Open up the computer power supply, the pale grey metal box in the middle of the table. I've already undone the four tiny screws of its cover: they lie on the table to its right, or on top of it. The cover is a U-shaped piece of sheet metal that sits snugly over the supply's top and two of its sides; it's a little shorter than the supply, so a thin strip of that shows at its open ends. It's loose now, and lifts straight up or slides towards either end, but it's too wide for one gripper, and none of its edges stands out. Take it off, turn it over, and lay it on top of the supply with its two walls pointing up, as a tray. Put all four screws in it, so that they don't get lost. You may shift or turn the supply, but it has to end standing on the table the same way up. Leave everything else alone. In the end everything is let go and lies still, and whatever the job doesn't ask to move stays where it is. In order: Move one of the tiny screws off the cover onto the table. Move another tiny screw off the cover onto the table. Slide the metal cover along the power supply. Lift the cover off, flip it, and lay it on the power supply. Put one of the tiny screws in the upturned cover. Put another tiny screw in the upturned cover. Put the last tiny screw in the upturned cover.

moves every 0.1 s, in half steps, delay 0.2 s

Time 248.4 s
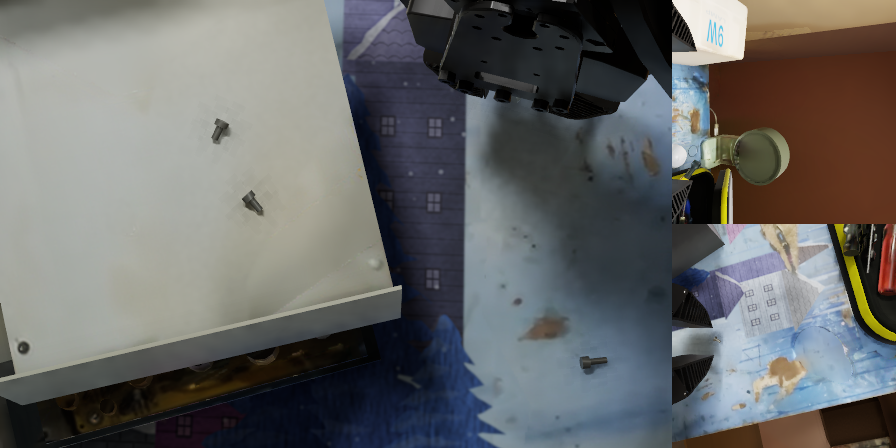C579 R514708304499600500597501474023e589610283 L437663330508528596600500491095e434655187

R502520498
R500518498
R500518500
R500516500
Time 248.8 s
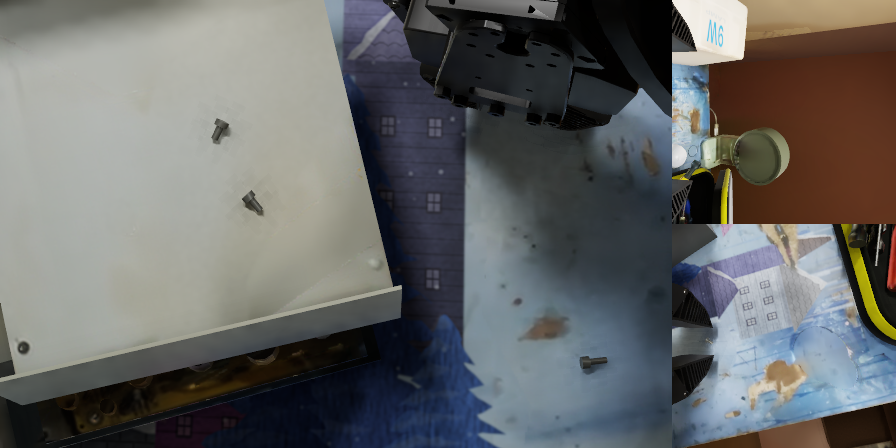C579 R514712303500600500597500474023e588612283 L437663330508528596600500491095e434655187

R502514500
R502510498
R502508498
R500506500500500500477
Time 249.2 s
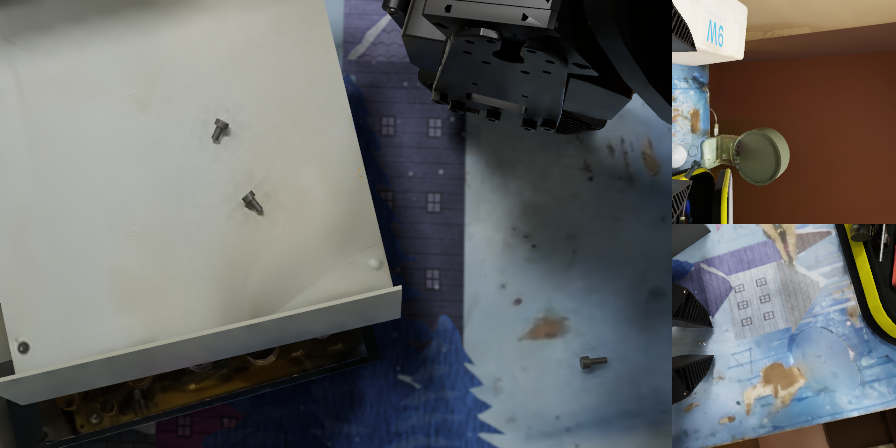C579 R513714304500600500597500474023e587613283 L437663330508528596600500491095e434655187

R500504500500500500477
R502502498500500500485
R502500498500500500495
R502500498500500500495
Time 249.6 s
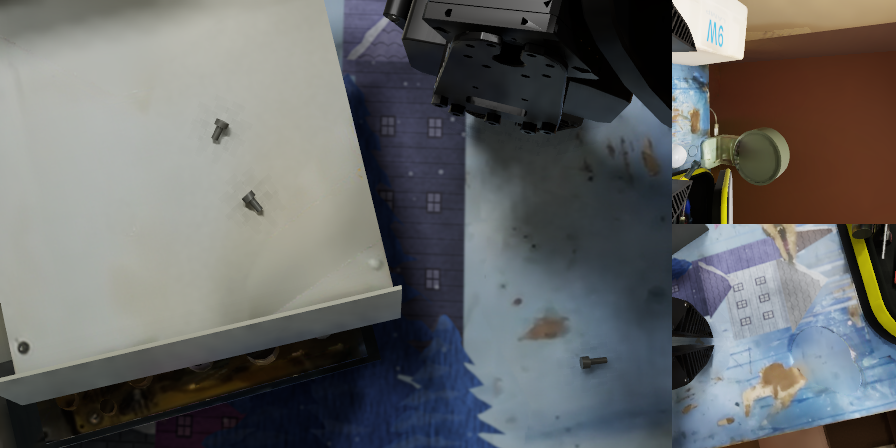C579 R513715304499600500597501474005e586613283 L437663330508528596600500491095e434655187

R500502498500500500495
R500500500
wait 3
R500498500
R500494500
R500484500
R500474502
R492448498500506500495
R487426495500512500495
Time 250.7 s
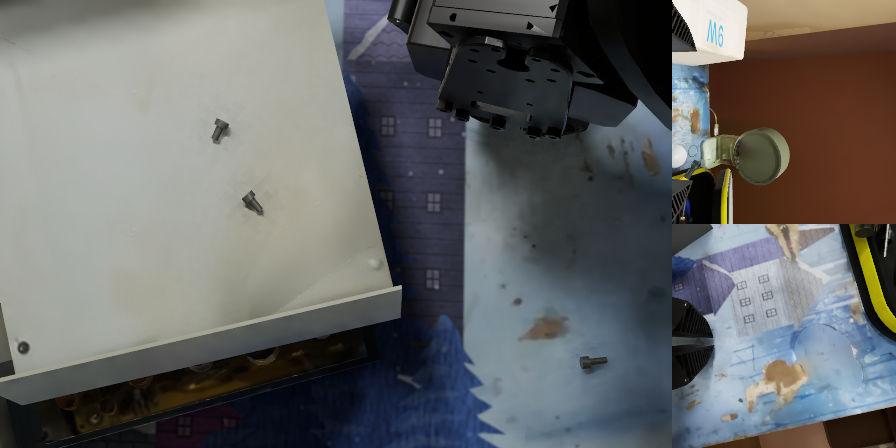C579 R514713303500600500597500475005e588612283 L437663330508528596600500491095e434655187

R475408491502514502495
R474402489502518502495
R454418483502518502495
R441438480502518502495
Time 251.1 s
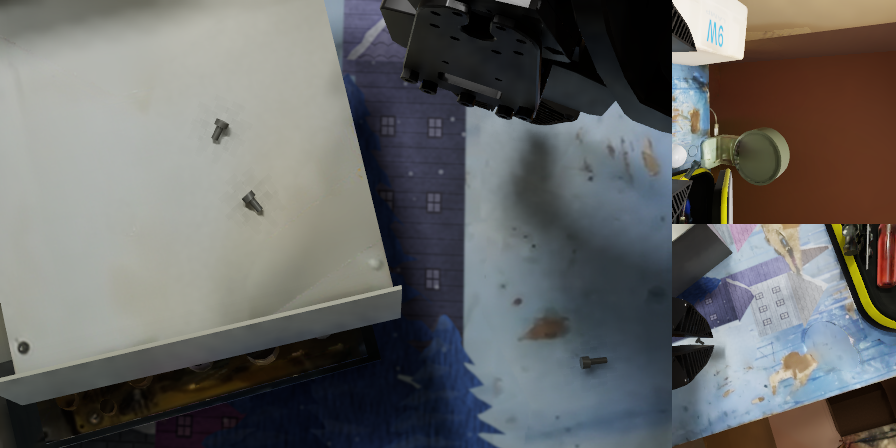C579 R512699301501600500594499465005e588609284 L437663330508528596600500491095e434655187

R428466474500514502495
R427488476500512502495
R435498477500510502495
R442500483500510500495
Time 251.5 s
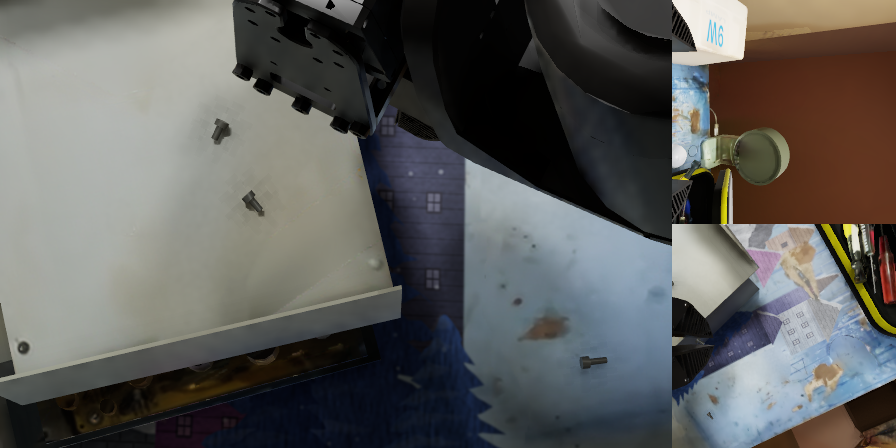C579 R498689296500600500588500453005e579610287 L437663330508528596600500491095e434655187

R448502486500510500495
R453502489500508500495
R463502493500508500495e458496508
R471500494e466492508
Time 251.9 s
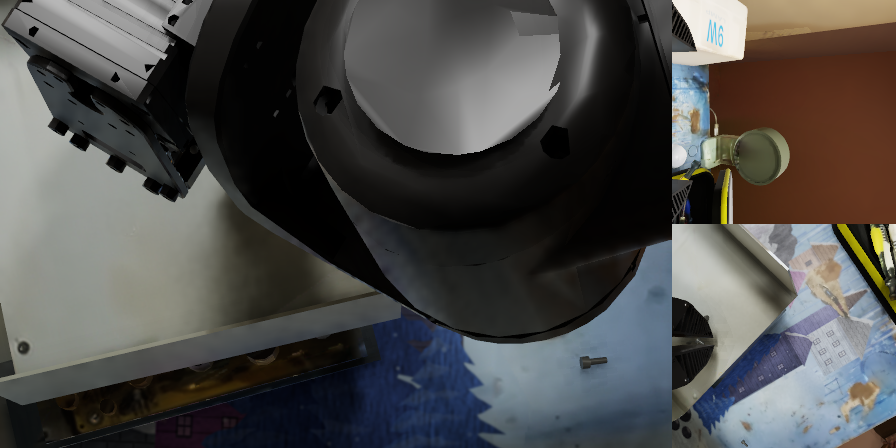C579 R488690292500600500585500447005e568613288 L437663330508528596600500491095e434655187

R480504496500504500495
R484508497
R487508495
R486508497500502500495
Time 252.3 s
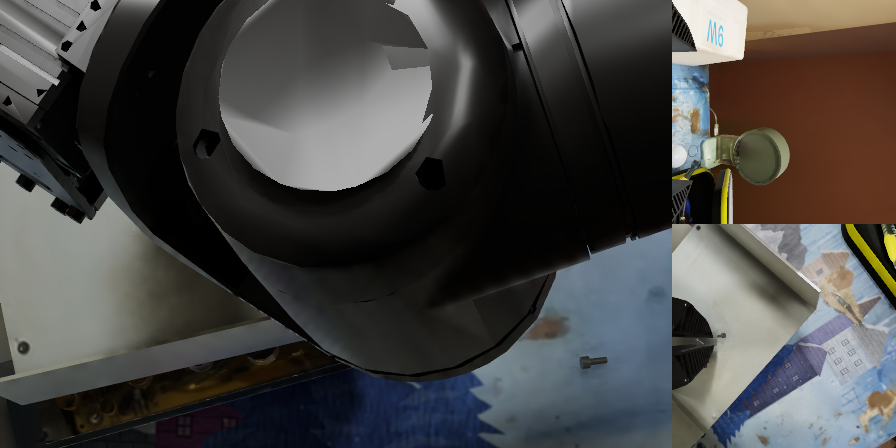C579 R484690291500600500583500444005e562613289 L437663330508528596600500491095e434655187

R488508498
R494508499
R498510500
R498506500
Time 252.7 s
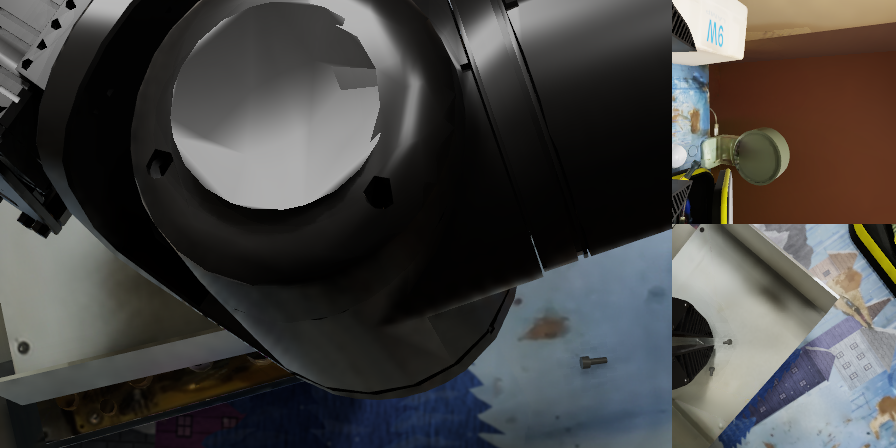C579 R481692291500600500582500443005e560615288 L437663330508528596600500491095e434655187

R498502502
hold
hold
hold
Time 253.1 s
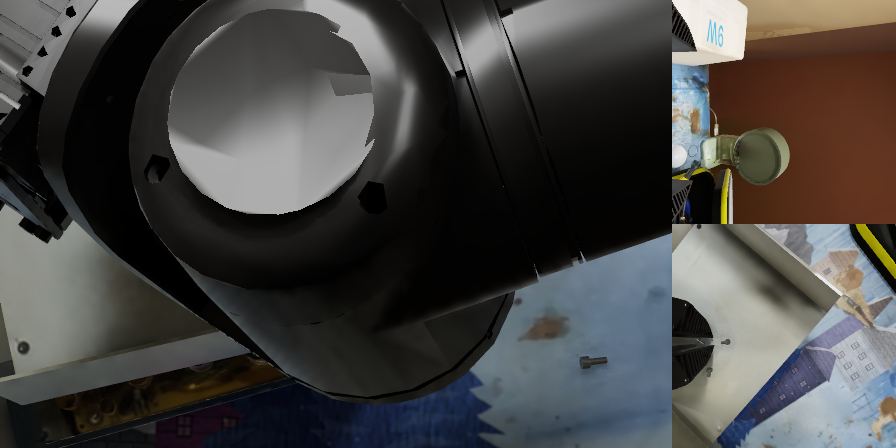C579 R481693290500600500582500443005e560615288 L437663330508528596600500491095e434655187

hold
R498498500500502500514
R498498500500502500513
R500500500500500500511
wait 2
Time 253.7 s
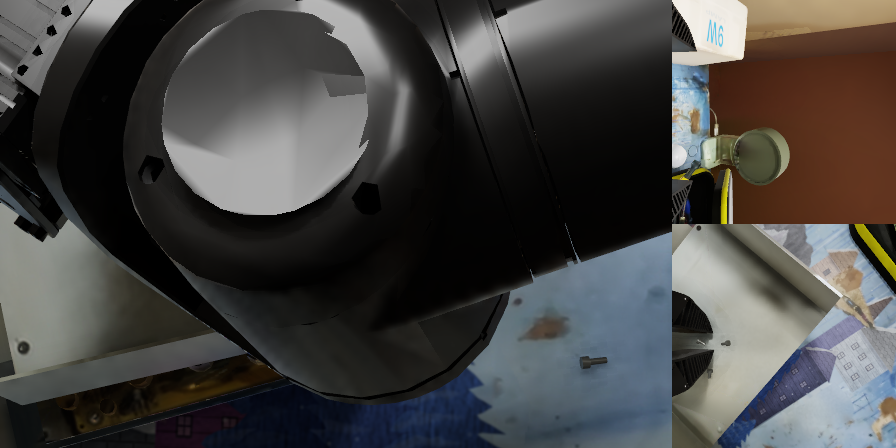C579 R481693291500600500582500443016e559615288 L437663330508528596600500491095e434655187

hold
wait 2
R500496500
R500494500
R502488500
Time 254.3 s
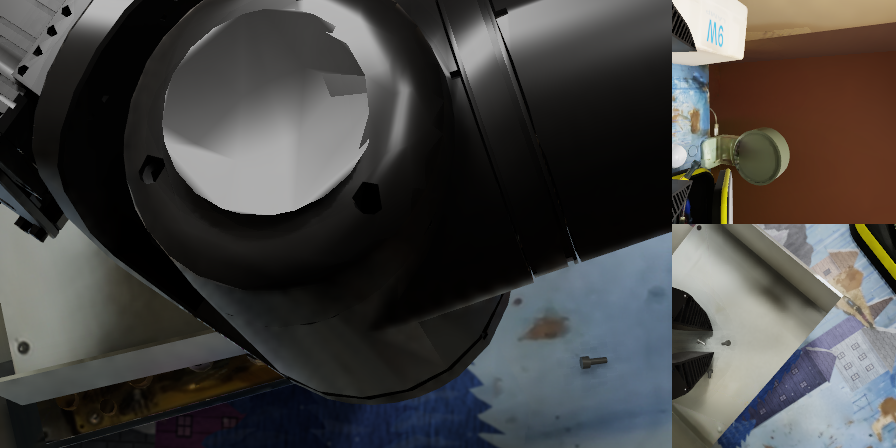C579 R481693291500600500582500443017e560615288 L437663330508528596600500491095e434655187

R504482501
R524480505500508500500
R544482506500512500500
R561488510500514500500
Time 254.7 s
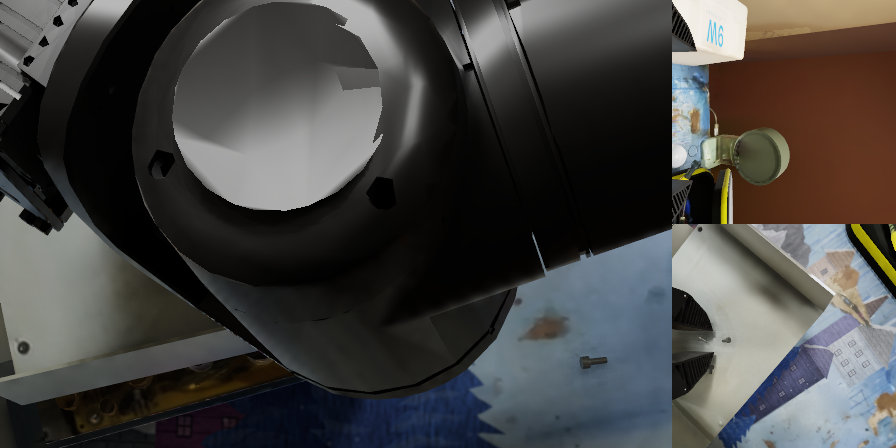C579 R484690291500600500580500440017e563614288 L437663330508528596600500491095e434655187

R566490509502516500500
R566490509502518500500
R565498500500518502505
R568504497500520502505
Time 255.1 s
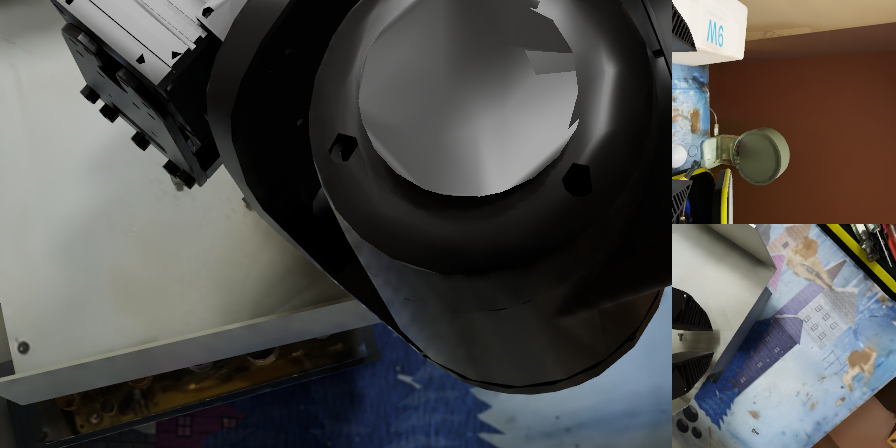C579 R497688293501600500572500431017e573613287 L437663330508528596600500491095e434655187

R560506493498516500500
R547518479500516500500
R543532466500520502500
R539534457498516500500
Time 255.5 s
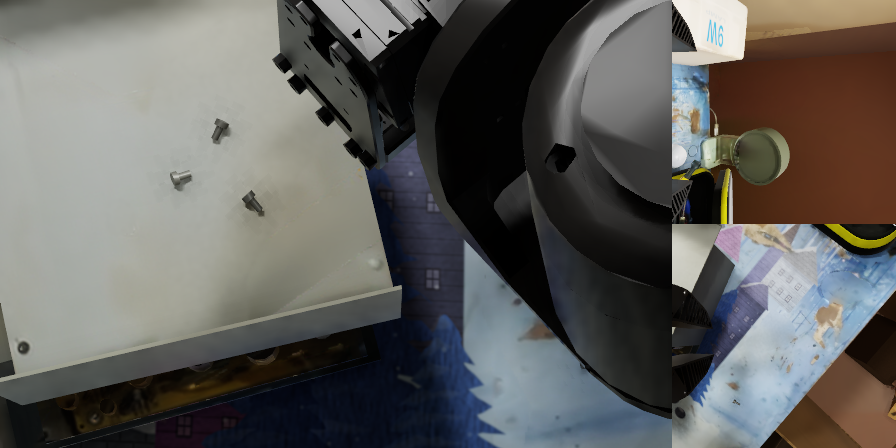C579 R510690293500600501561501421022e583614283 L437663330508528596600500491095e434655187

R531536457498516500500
R519538455498514500500
R519536455498510500500
R513528464500508500500
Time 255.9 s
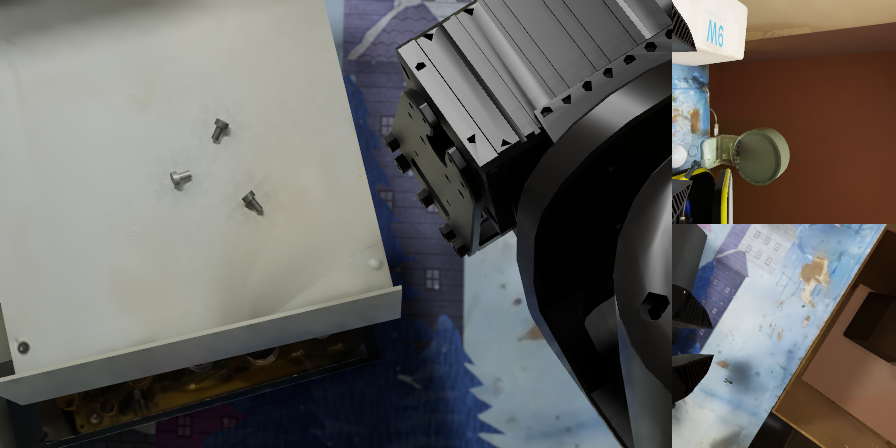C579 R517698285500600500550500414022e587619279 L437663330508528596600500491095e434655187

R512522470498508500500
R507518477
R505514483500504502500
R507512485
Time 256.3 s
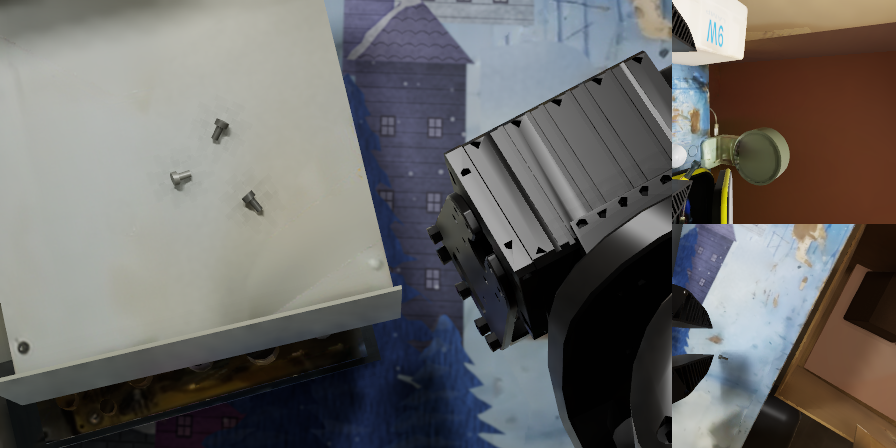C579 R519702280500600500546500411022e588624276 L437663330508528596600500491095e434655187

R505510485500504500500
R505508487
R503508484498502500500
R503508486
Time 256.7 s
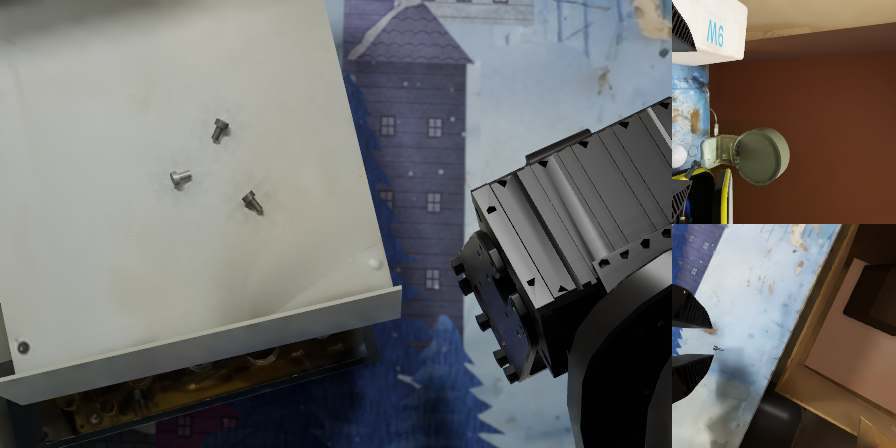C579 R521704277500600501543500410022e589626274 L437663330508528596600500491095e434655187

R502506492
hold
hold
hold
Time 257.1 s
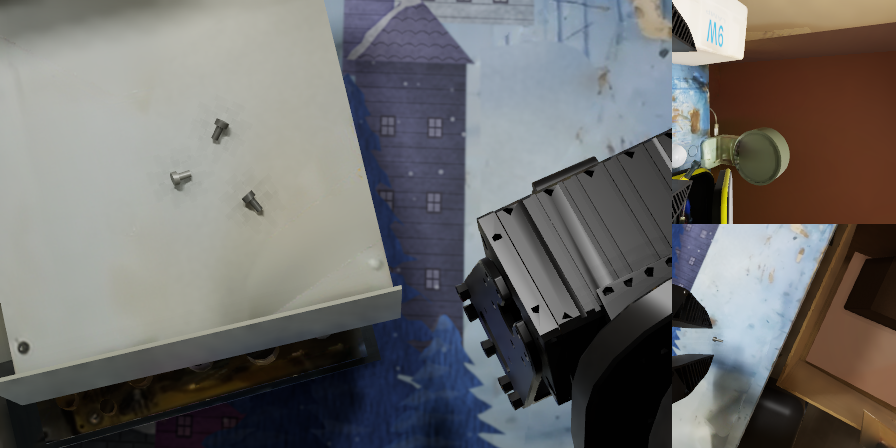C579 R521706276500600500542500409022e589627273 L437663330508528596600500491095e434655187

hold
R498506500
R498512500
R498522500
R496526501
R496524501
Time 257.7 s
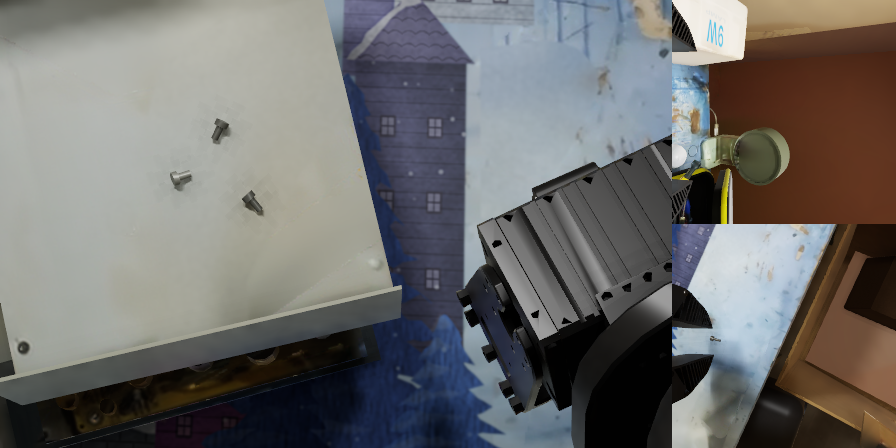C579 R521707276500600500542500409022e589628272 L437663330508528596600500491095e434655187

R498518500e502520480
R498510500e503518482
R500512498
R500512502
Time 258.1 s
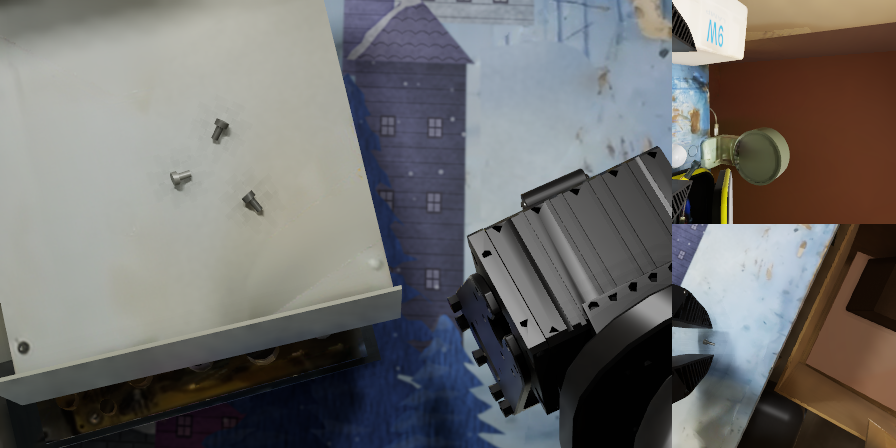C579 R521712276500600500543500410022e589631269 L437663330508528596600500491095e434655187

R500514502
R498510502
R498506502
R498506500e500512488
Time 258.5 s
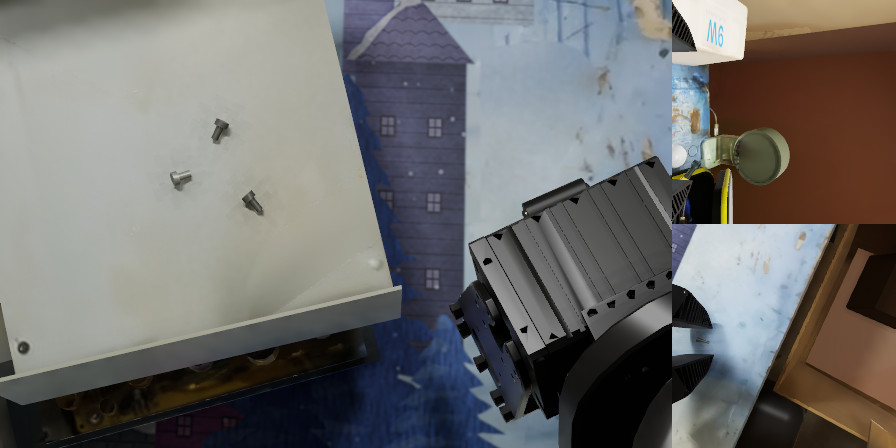C579 R521714276500600500542500409022e589633268 L437663330508528596600500491095e434655187

R498504500500502500478e502510488
R500502498500502500478
R500500502500502500486
hold
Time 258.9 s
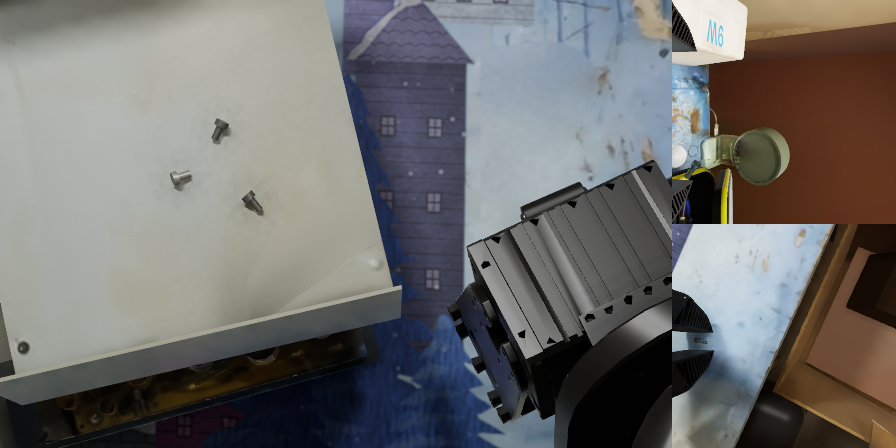C579 R520715276500600500542500409004e589634266 L437663330508528596600500491095e434655187

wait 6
R500496498
R500494498
R498482502
R495472503502496502497
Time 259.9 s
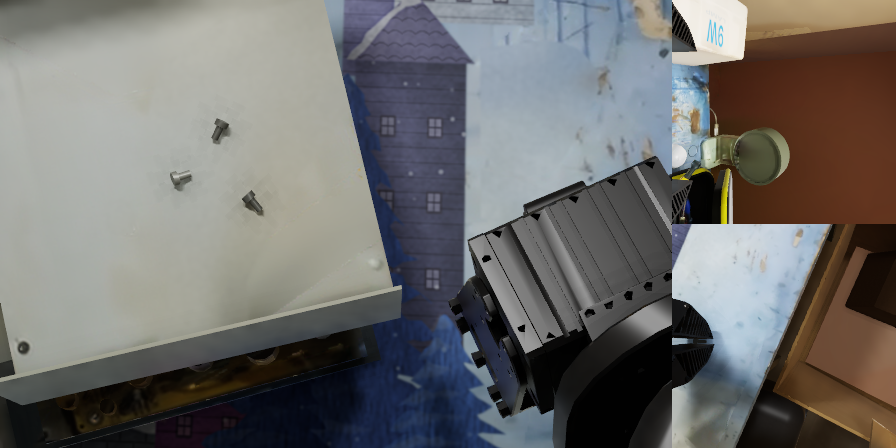C579 R521715276501600500541499409004e589633267 L437663330508528596600500491095e434655187

R485454524502488502497
R481440537500482500497
R472424562502478500497
R465416566502472502497
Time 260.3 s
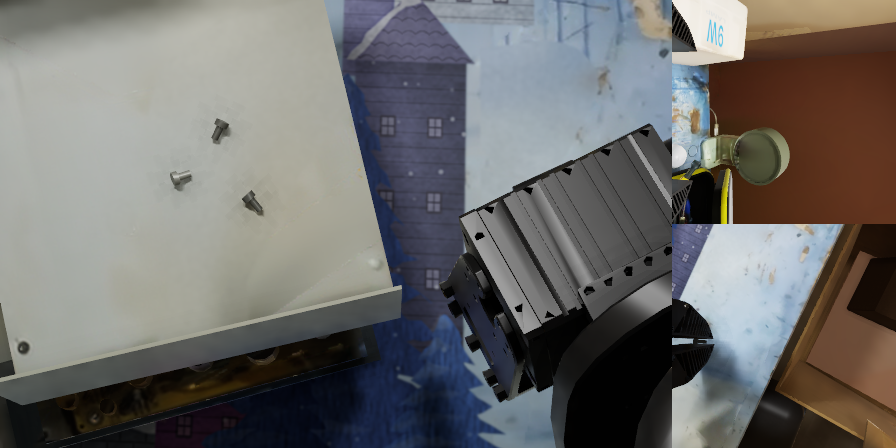C579 R519708278501600499546499411004e589630270 L437663330508528596600500491095e434655187

R456420567504472503497
R452430558504474501497
R439454533504474501497e456450546
R432472515504476503497e445458542
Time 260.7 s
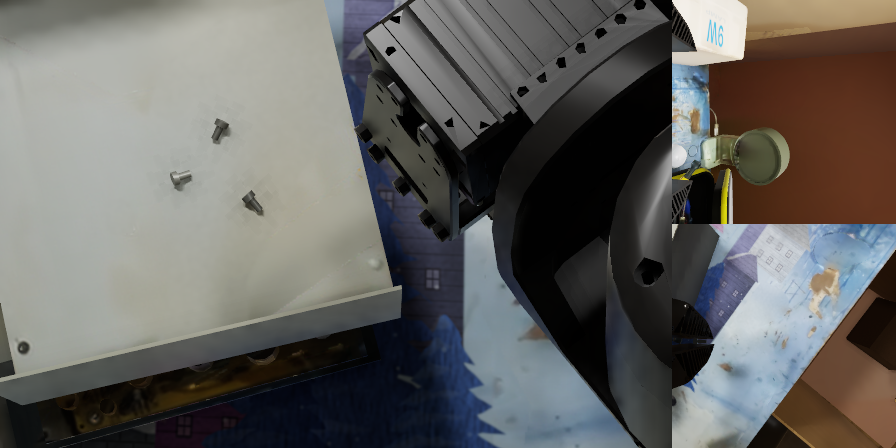C579 R512693289501600499562499422004e586620279 L437663330508528596600500491095e434655187

R450484507502482500497
R451494499500484500497
R439502488500482500497
R430504484500482500497e431492517
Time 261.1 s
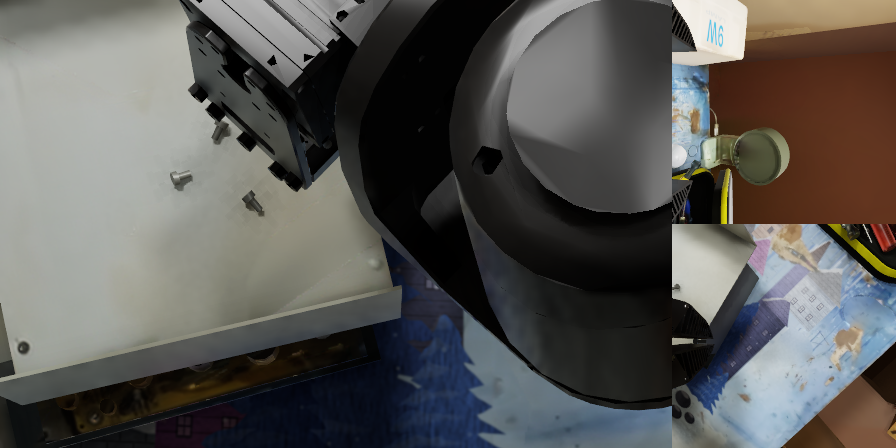C579 R498688292499600500574500433004e575613286 L437663330508528596600500491095e434655187

R461502490500490498497e457488512
R464500495502490498497
R457504492502486500497
R451502488502486500497
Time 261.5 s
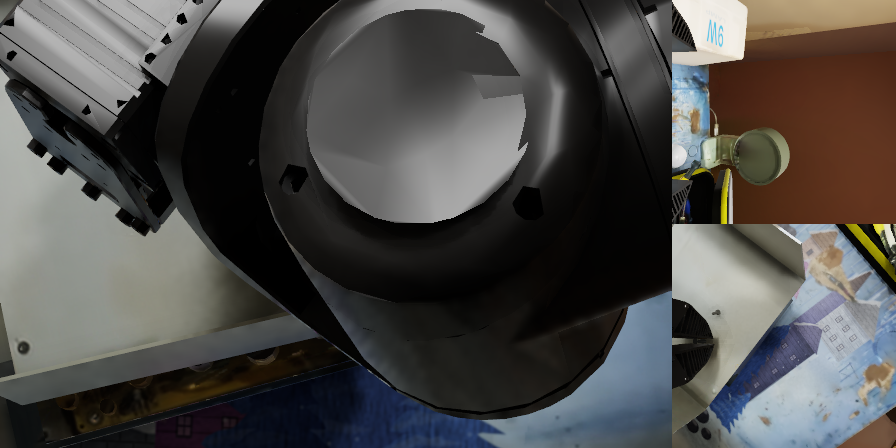C579 R488689290500600500580500440004e565613288 L437663330508528596600500491095e434655187

R465504493500490500497
R473502495500492500497
R480506496500494500497
R483508495
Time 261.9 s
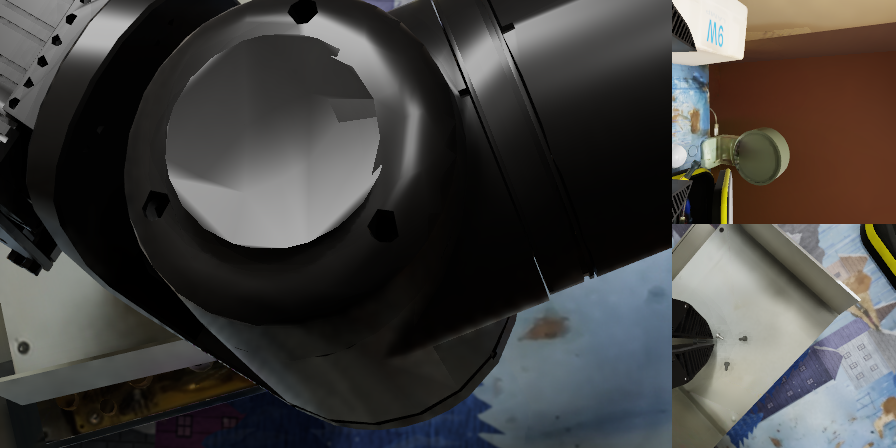C579 R480689288499600500584500446004e559613289 L437663330508528596600500491095e434655187

R487508495500496498497
R489508496
R489508496500496500497
R494506497
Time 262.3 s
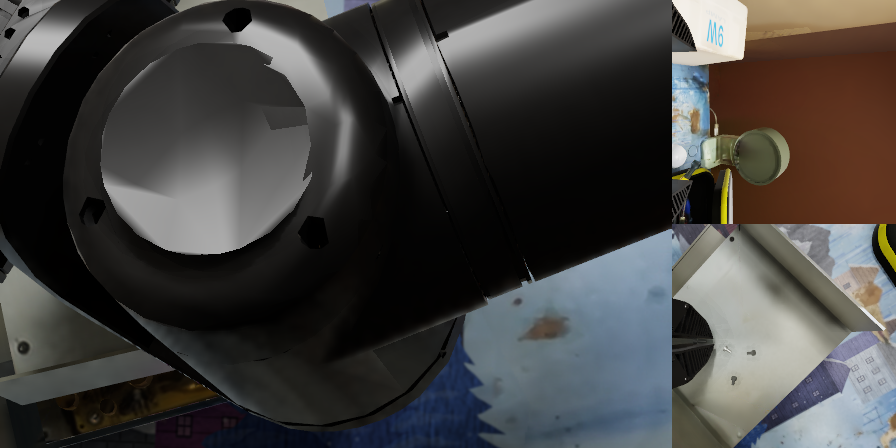C579 R477691287500600500586500449004e556614288 L437663330508528596600500491095e434655187

R498506498
R500510498
R500508498
R500504498
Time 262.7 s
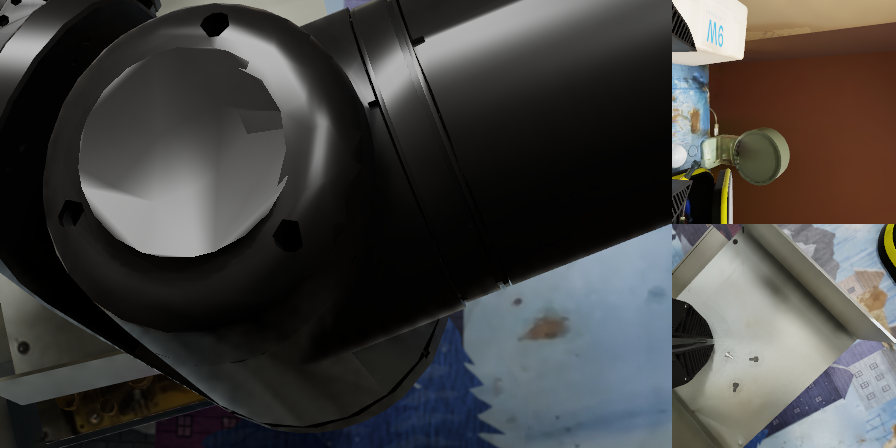C579 R476692287500600500586500450004e555614288 L437663330508528596600500491095e434655187

hold
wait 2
R498500500500498500515
R498500500500498500515
R500500500500500500512
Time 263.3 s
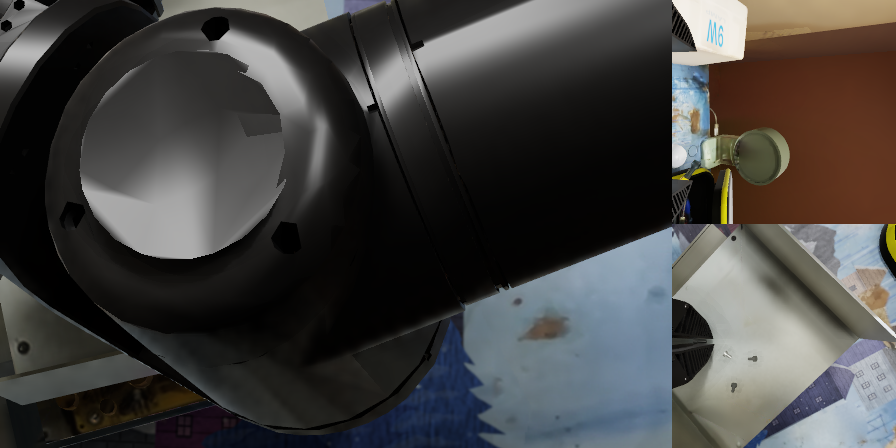C579 R476693287500600500587500450004e555615288 L437663330508528596600500491095e434655187

R502500500500500500505
hold
hold
hold
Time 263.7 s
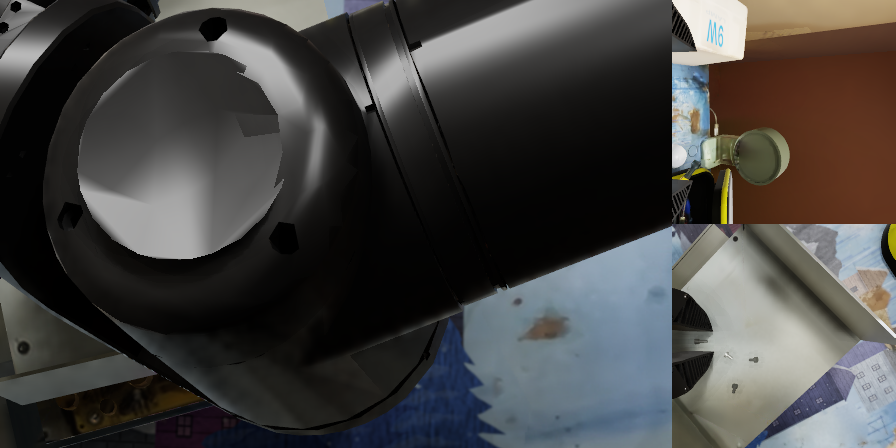C579 R475693287500600500587500450017e554614288 L437663330508528596600500491095e434655187

hold
R500496500
R500492500
R500482500
R500472502
R502456502
R506444503
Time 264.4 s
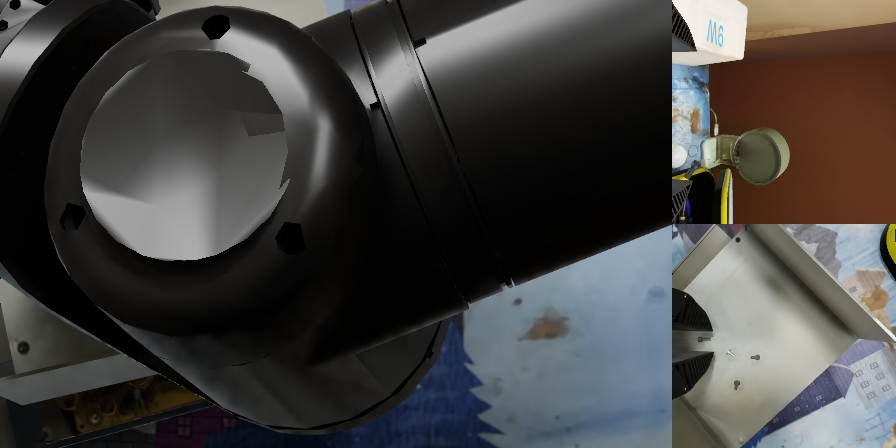C579 R476690287500600500587500451017e555613289 L437663330508528596600500491095e434655187

R511426506502500502505
R517416509502500502505
R535424511500500500516
R550438514500502500514
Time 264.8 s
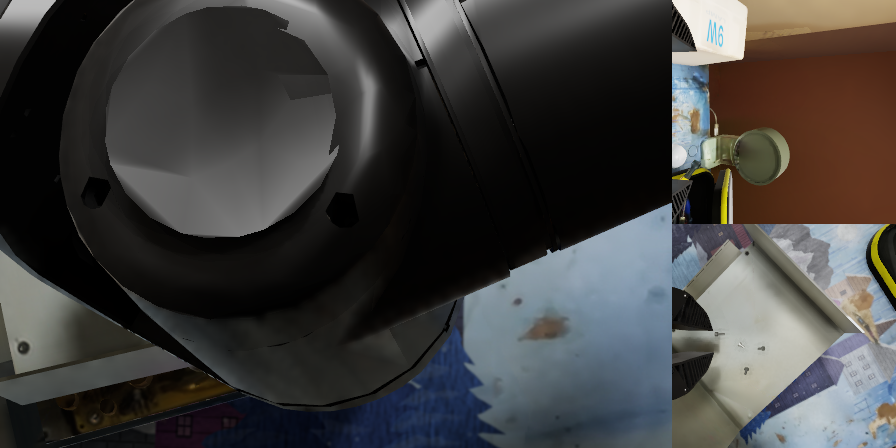C579 R478679287500600500587500451019e558608291 L437663330508528596600500491095e434655187

R562462514500502502533
R565480513500500502527
R567490511500500500518e571476493
R565492511500500500532e567476491
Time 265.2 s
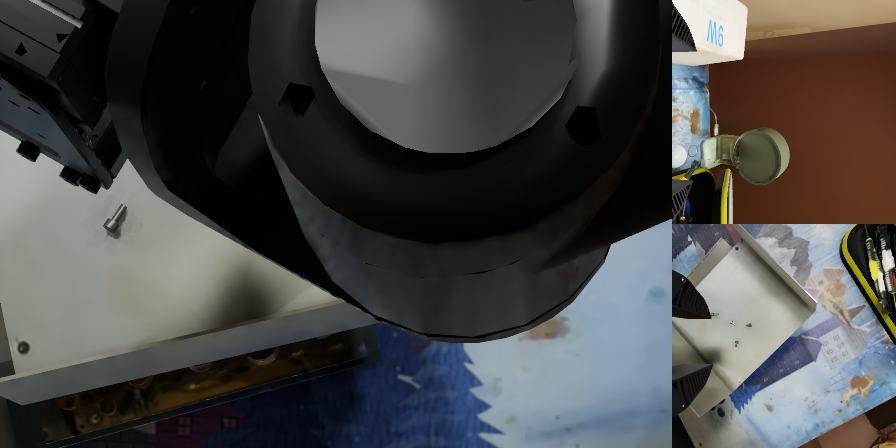C579 R489668290500600500587500450044e569602292 L437663330508528596600500491095e434655187

R561496512500500500527
R551498508500500500520
R540498506500500500508
R532498504
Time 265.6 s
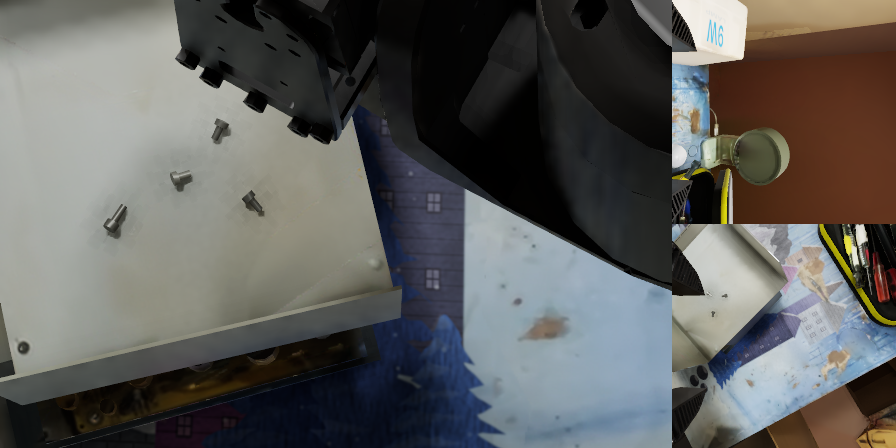C579 R503667293500600500587500450080e584598289 L437663330508528596600500491095e434655187

R526498503500500500513
R520498502500500500512
R516500501500500500510
R516500503500500500505
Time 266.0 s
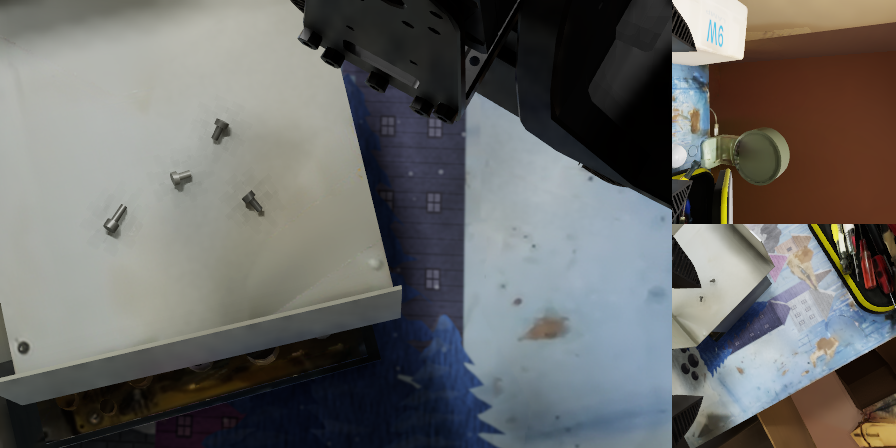C579 R509667293500600500587500450089e590597287 L437663330508528596600500491095e434655187

R514500503
R514500503
R514500501
R508500500
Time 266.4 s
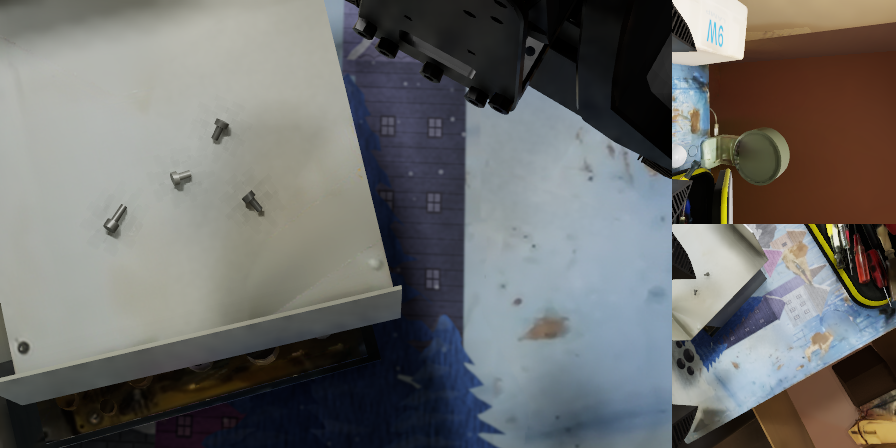C579 R512667294500600500587500450094e593596286 L437663330508528596600500491095e434655187

hold
hold
hold
hold
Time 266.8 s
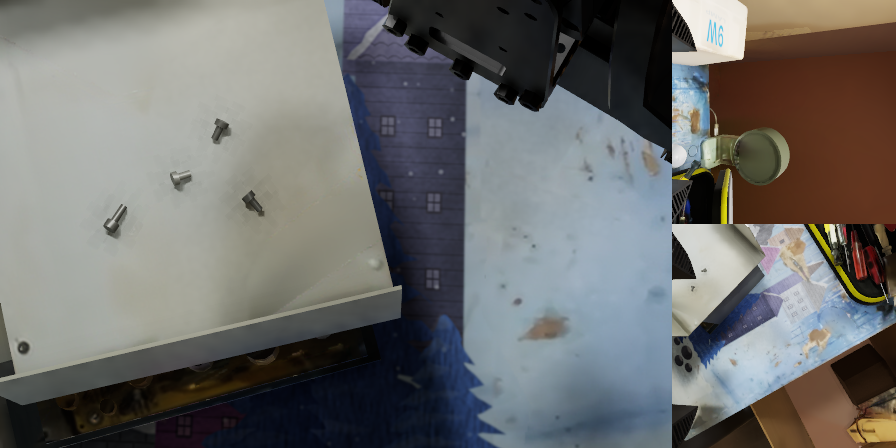C579 R513667294500600500587500450094e595596285 L437663330508528596600500491095e434655187

hold
hold
hold
hold
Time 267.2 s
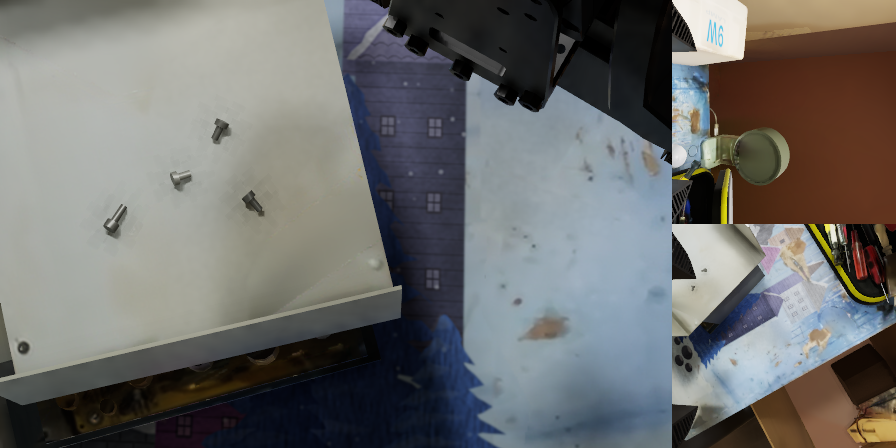C579 R513667294500600500587500450094e595596285 L437663330508528596600500491095e434655187

hold
hold
hold
hold
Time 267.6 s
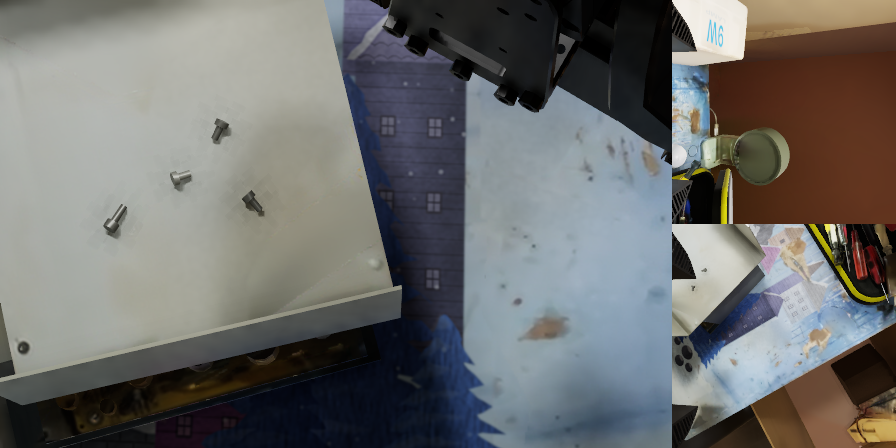C579 R513667294500600500587500450094e595596285 L437663330508528596600500491095e434655187

hold
hold
hold
hold
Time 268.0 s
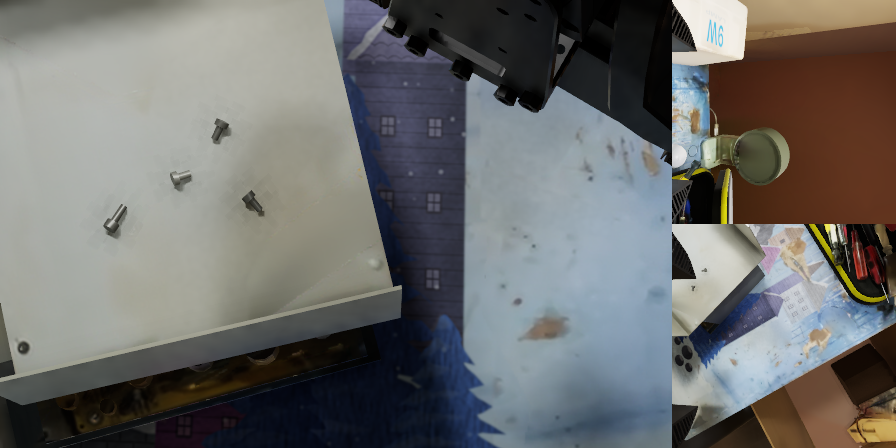C579 R513667294500600500587500450094e595596285 L437663330508528596600500491095e434655187

done
